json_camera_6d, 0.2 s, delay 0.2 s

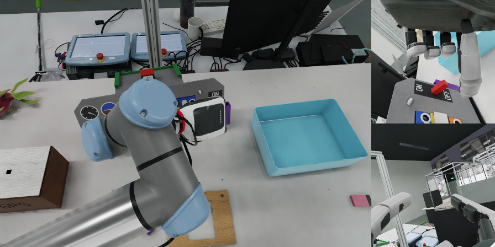R 727 -288 592, -63 -78 1, 60 -49 63, 56, tips -4 65 239, -3 144 228, -24 81 150, -42 83 144, -64 89 139. L 61 11 732, -1 5 100, 100 0 1, 35, tips 5 85 232, 1 143 224, 18 91 151, 38 92 152, 53 88 140. Camera 794, 1 -53 -85
{"right": {"position": [0.727, -0.288, 0.592], "rotation": [0.489, -0.404, -0.773, 0.602, -0.485, 0.634], "gripper": 0.056, "thumb": [-0.004, 0.065, 0.239], "index": [-0.003, 0.144, 0.228], "middle": [-0.024, 0.081, 0.150], "ring": [-0.042, 0.083, 0.144], "little": [-0.064, 0.089, 0.139]}, "left": {"position": [0.061, 0.011, 0.732], "rotation": [-0.003, -0.999, 0.048, 1.000, -0.003, 0.006], "gripper": 0.035, "thumb": [0.005, 0.085, 0.232], "index": [0.001, 0.143, 0.224], "middle": [0.018, 0.091, 0.151], "ring": [0.038, 0.092, 0.152], "little": [0.053, 0.088, 0.140]}}

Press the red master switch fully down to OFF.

{"right": {"position": [0.727, -0.288, 0.592], "rotation": [0.489, -0.404, -0.773, 0.602, -0.485, 0.634], "gripper": 0.060, "thumb": [-0.004, 0.065, 0.239], "index": [-0.003, 0.144, 0.228], "middle": [-0.024, 0.081, 0.150], "ring": [-0.042, 0.083, 0.144], "little": [-0.064, 0.089, 0.139]}, "left": {"position": [0.105, -0.046, 0.773], "rotation": [-0.031, -0.941, -0.336, 0.998, -0.047, 0.039], "gripper": 0.046, "thumb": [0.005, 0.085, 0.232], "index": [0.002, 0.142, 0.224], "middle": [0.018, 0.091, 0.151], "ring": [0.038, 0.092, 0.152], "little": [0.053, 0.088, 0.140]}}
